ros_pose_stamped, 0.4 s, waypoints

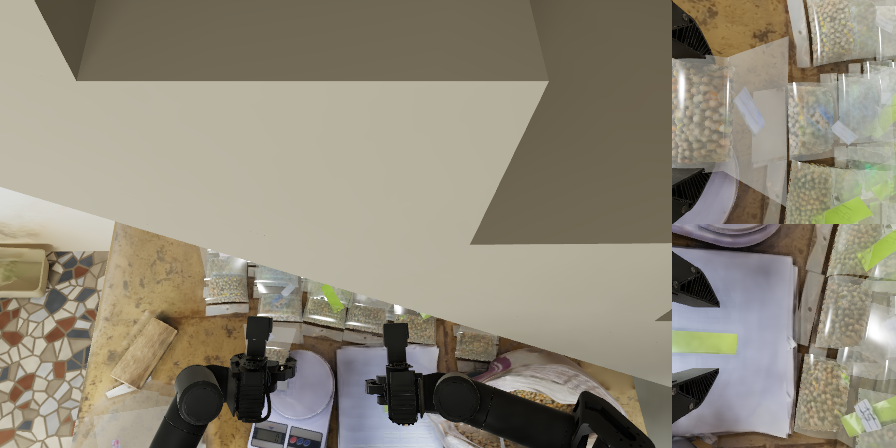R 365 -121 67, 30 1 -95, 5 -100 0, 59. L 418 148 54, 49 -3 -87, -6 -100 0, 90. Camera 52 20 1359, 48 -1 -88, 1 -100 2
right_pose: {position: {x: 0.3651, y: -0.1215, z: 0.0669}, orientation: {x: -0.988, y: -0.026, z: -0.151, w: 0.003}}
right_gripper: {position: 0.0588}
left_pose: {position: {x: 0.4182, y: 0.1482, z: 0.0543}, orientation: {x: 0.967, y: -0.030, z: 0.252, w: 0.010}}
left_gripper: {position: 0.0897}

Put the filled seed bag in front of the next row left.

right_pose: {position: {x: 0.3649, y: -0.1217, z: 0.0668}, orientation: {x: -0.988, y: -0.026, z: -0.150, w: 0.003}}
right_gripper: {position: 0.0602}
left_pose: {position: {x: 0.4752, y: 0.2432, z: 0.0510}, orientation: {x: 0.966, y: 0.040, z: 0.256, w: -0.012}}
left_gripper: {position: 0.0487}
